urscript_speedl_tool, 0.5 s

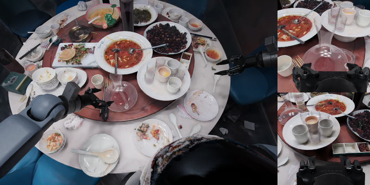R 401 628 496, -66 70 27, 38 0 92, 63. L -158 679 367, 50 69 53, 73 -1 -68, 94. Camera 886, 0 87 49, 100 0 0

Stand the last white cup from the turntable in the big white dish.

speedl(in_tool([0.000, 0.000, 0.000, 0.00, 0.00, 0.00]), a=5) # right
rq_move(99) # right
speedl(in_tool([-0.040, -0.259, 0.047, -0.12, -0.04, 0.13]), a=5) # left
rq_move(22) # left
